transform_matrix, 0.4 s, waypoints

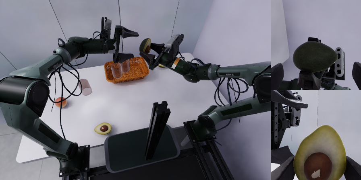R 302 -94 350, 71 69 11, 69 -72 4, 64. L 307 -31 377, 10 -98 -19, 0 -19 98, 99. Camera -202 70 727, 60 -13 -79, -22 -98 0
right matrix: -0.111 0.691 0.715 0.302 -0.050 -0.722 0.690 -0.094 0.993 0.041 0.115 0.350; gripper: 0.064
left matrix: 0.995 -0.004 0.103 0.307 0.100 -0.193 -0.976 -0.031 0.024 0.981 -0.191 0.377; gripper: 0.099

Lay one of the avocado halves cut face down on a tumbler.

right matrix: -0.124 0.691 0.712 0.304 -0.072 -0.722 0.689 -0.093 0.990 0.035 0.139 0.357; gripper: 0.058
left matrix: 0.996 0.000 0.085 0.299 0.083 -0.176 -0.981 -0.030 0.015 0.984 -0.175 0.380
